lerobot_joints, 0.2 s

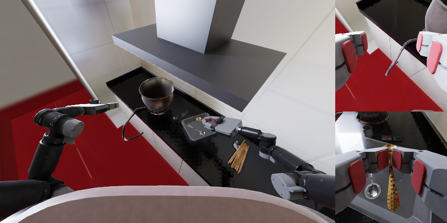R joints -72 80 -97 35 -84 38 -112, 619 -284 101, 64 54 -55, 65 -76 1, 11. L joints -101 -88 115 -119 14 83 -23, 620 424 287, 75 2 -66, -1 -100 -4, 106. Torso joints 280. Base. Camera 79 -1 866, 64 1 -77, 1 -100 -1
{"right_j1.pos": -72.3, "right_j2.pos": 80.0, "right_j3.pos": -96.7, "right_j4.pos": 35.1, "right_j5.pos": -83.6, "right_j6.pos": 37.5, "right_j7.pos": -111.6, "right_grip.pos": 11, "left_j1.pos": -101.1, "left_j2.pos": -87.5, "left_j3.pos": 115.1, "left_j4.pos": -118.6, "left_j5.pos": 14.3, "left_j6.pos": 83.5, "left_j7.pos": -23.3, "left_grip.pos": 100, "t1.pos": 279.8, "forward.pos": 0.0, "left.pos": 0.0, "turn_left.pos": 0.0}

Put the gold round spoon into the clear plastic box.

{"right_j1.pos": -71.7, "right_j2.pos": 81.5, "right_j3.pos": -95.9, "right_j4.pos": 32.2, "right_j5.pos": -82.2, "right_j6.pos": 37.2, "right_j7.pos": -115.2, "right_grip.pos": 10, "left_j1.pos": -101.1, "left_j2.pos": -87.5, "left_j3.pos": 115.1, "left_j4.pos": -118.6, "left_j5.pos": 14.3, "left_j6.pos": 83.5, "left_j7.pos": -23.3, "left_grip.pos": 99, "t1.pos": 279.8, "forward.pos": 0.0, "left.pos": 0.0, "turn_left.pos": 0.0}
